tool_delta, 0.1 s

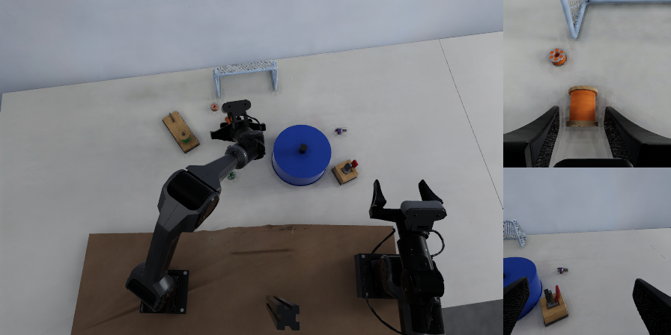R 341 779 221, 1 27 96, 100 1 -1, 100. L -69 963 472, -29 75 60, 95 17 25, 46. Camera 991, -1 95 33, 100 1 0

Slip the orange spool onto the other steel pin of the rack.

R500500500 L496499503500499500501
